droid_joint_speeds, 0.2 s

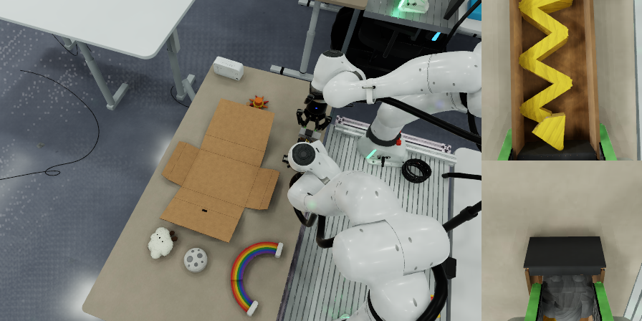R joints -22 -43 40 -166 52 121 69, 300 -273 50, 0 26 -97, -100 -2 0, 38. L joints -45 12 -15 -131 -34 163 62, 296 -132 20, 1 -46 -89, -100 -3 1, 56. Camera 305 570 1169, 16 -48 -86, -95 -32 0

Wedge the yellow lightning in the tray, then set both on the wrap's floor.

[0.00, 0.04, -0.02, 0.01, -0.01, 0.01, -0.01, 0.94, 0.00, 0.00, 0.00, 0.00, 0.00, 0.00, 0.00, 0.83]
